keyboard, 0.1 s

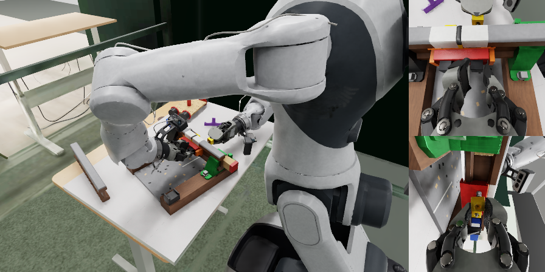R 32 607 791, -75 3 -66, 3 -100 -8, 21. L -56 604 715, 64 52 57, 66 2 -75, 20. Camera 698, 0 60 80, 100 0 0

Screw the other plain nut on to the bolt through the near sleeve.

R> a1 s2 x21 L> x20
